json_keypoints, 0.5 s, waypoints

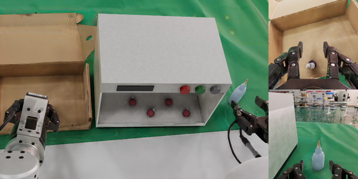R 477 -270 65, 88 17 -45, 19 -98 -1, 68. L 477 275 59, 80 -1 -60, -13 -98 -17, 43. Camera -3 193 886, 53 -17 -83, -8 -99 14
{"right": {"points": [371.8, -290.6, 118.6, 468.5, -226.7, 64.9, 485.2, -312.7, 64.2]}, "left": {"points": [381.1, 276.2, 131.3, 473.0, 244.8, 54.1, 481.4, 306.1, 64.6]}}

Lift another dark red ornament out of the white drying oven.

{"right": {"points": [372.8, -292.9, 118.5, 470.0, -229.8, 64.6, 486.1, -316.1, 64.2]}, "left": {"points": [321.2, 272.7, 166.2, 413.1, 232.1, 93.2, 424.9, 294.5, 101.4]}}
